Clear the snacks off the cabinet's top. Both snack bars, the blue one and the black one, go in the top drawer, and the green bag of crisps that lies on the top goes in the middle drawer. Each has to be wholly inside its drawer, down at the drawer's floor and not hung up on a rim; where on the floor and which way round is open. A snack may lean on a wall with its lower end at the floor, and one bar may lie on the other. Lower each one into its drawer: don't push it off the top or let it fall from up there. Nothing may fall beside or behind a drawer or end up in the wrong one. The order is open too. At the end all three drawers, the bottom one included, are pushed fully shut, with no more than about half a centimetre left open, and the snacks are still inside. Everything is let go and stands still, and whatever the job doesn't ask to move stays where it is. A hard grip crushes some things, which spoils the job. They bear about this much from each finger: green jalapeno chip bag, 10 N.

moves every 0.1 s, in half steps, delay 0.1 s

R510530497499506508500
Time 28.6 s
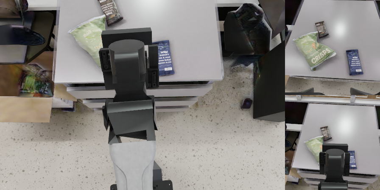C577 R491636296494569572600500509074

R523562494498510516500
R538618482491518529500
R544660471483520540500
R542678464481520548500
R534678462482520552500
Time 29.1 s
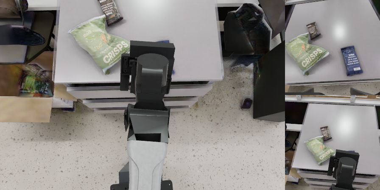C577 R502654296494565575599515495074

R528678465482518556500
R525688460477518558500
R523690456475518560500
R521684452477518560500
R519678454477522560500
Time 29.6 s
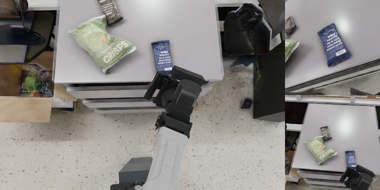C577 R514687295487565575587543477074

R515674451479524560500
R511670455479530558500
R509668457481534558500
R508664465484542557500
R515658475486548553500
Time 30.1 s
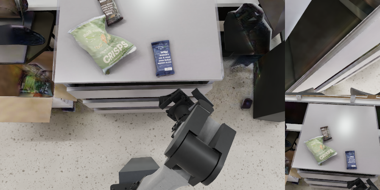C577 R523722291484566574563564457074

R515656477488552553500
R513658477488556553500
R513658477490558553500
R513656477490560553500
R506642497491552547500
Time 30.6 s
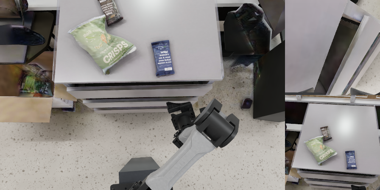C577 R530755290493563577527576440074

R502630514492544539500
R497596526493530527500
R489570529494520519500
R479544512492512513500
R477532491490508513500
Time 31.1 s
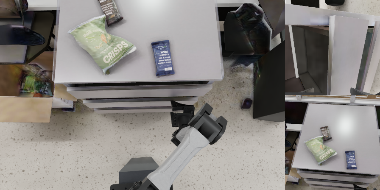C577 R534771299499561579506579439074

R475528475489506511500
R473528471489504511500
R473530469487504509500
R473528469489502509500
R475524473489502507500
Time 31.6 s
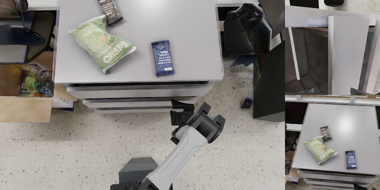C577 R534772298499563578503578437074

R484514484493500505500
R492504495
R496500498
hold
hold
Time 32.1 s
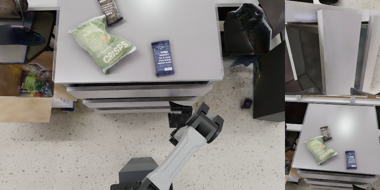C577 R532774296498565576501576435074

hold
R498512514
R499522528
R498532540
R505532547
R509532549
R509532547
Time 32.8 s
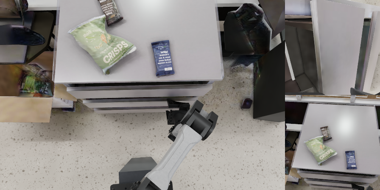C577 R530780303496566575502575434074

R507530543
R508528539
R508522521494504497500
R509516507488504499500
R510512497484504496500
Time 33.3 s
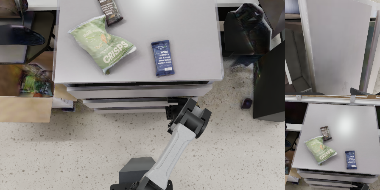C577 R529787307495569572500572431075

R514508500485502494500
R515510490481502494500
R516512482479502492500
R517514474479502490500
R520514466479502488500
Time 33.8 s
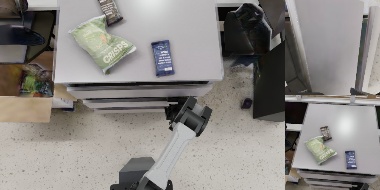C577 R529787307493574567499567425075

R519516456475502489500
R516518447473502491500
R516520427469502490500
R516520407467504490500
R516522377465504492500
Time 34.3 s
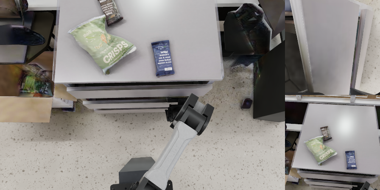C577 R529787302494581558503558419075

R514522355464504494500
R515522333469504492500
R516522319471504493500
R515522309473504491500
R517522309473502489500
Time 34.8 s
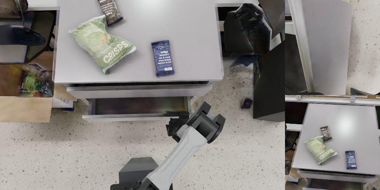C577 R530786278493586550500550413075

R518522317475500487500
R519522329477498485500
R519522351479496486500
R519522367479492486500
R520520394479490486500
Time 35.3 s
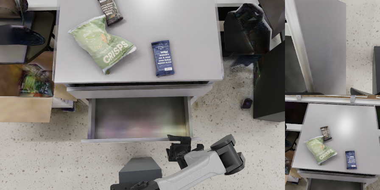C577 R530786249494589545496545411075

R518520413481490486500
R517518439483492486500
R513516457485494488500
R510514469487496490500
R509512473487498492500
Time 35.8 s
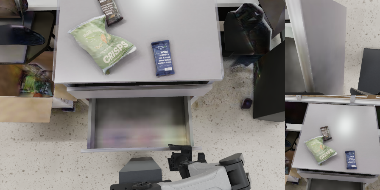C577 R531787242495590543501543410075

R507512473487500494500
R507512473487500494500
R507512475489500495500
R507512475489500495500
R507512477488502497500
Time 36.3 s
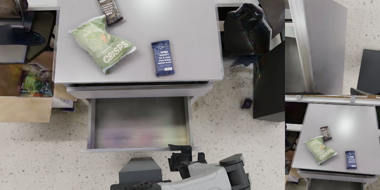C577 R532787241496590543503543410075

R506510481488502497500
R506510485490502497500
R505508491492502497500
R502504496
hold
